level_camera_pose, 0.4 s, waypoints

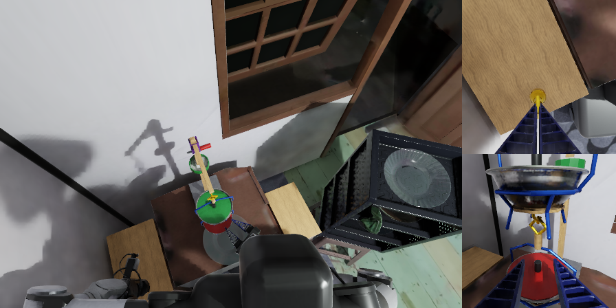R -20 1089 246, -77 0 64, 64 -2 76, 39. L -386 1232 45, 1 96 26, 100 0 -6, 5. Camera 1342, -1 89 46, 100 1 0
R495772311423500564564498576039 L404808261501596526600500494005

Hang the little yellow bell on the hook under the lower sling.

R495772311423501564564498577040 L404806261501596526600500494000
